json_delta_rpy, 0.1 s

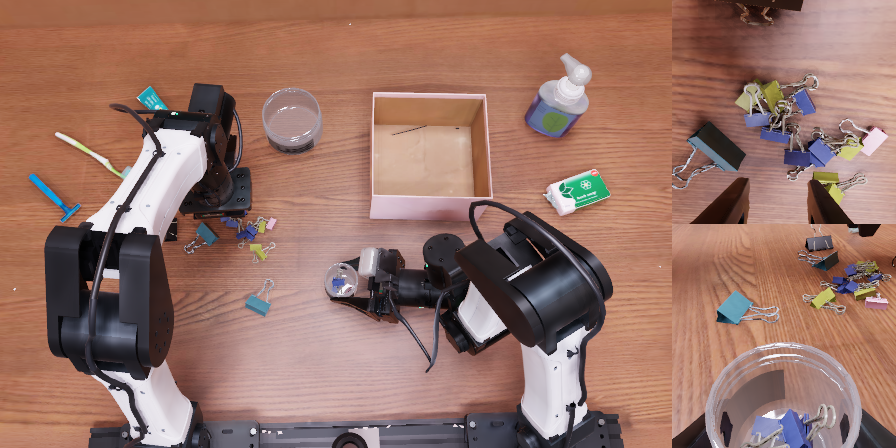R 235 21 31, 17 94 -30, 98 -18 -1, 50. L 346 202 66, -2 -1 -100, 4 -100 1, 28. Camera 25 32 908, 33 0 -94, -3 -100 -1

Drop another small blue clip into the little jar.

{"right": {"grip": 0.49}, "left": {"position": {"x": -0.5, "y": 0.2, "z": -0.6}, "grip": 0.30}}
